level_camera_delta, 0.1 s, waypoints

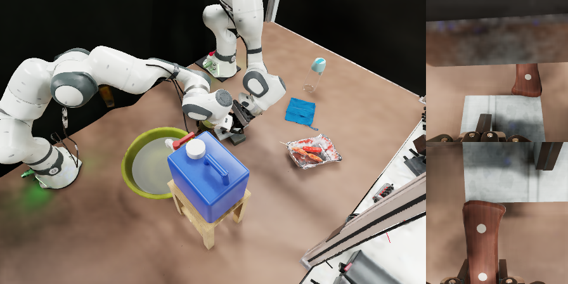R -60 942 690, -28 93 22, 49 34 -80, 28. L 56 943 707, -66 73 -16, -51 -29 81, 0. Camera 1004, 0 82 57, 100 0 0

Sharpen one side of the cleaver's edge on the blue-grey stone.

R509508492500499502472 L508504495503502499499
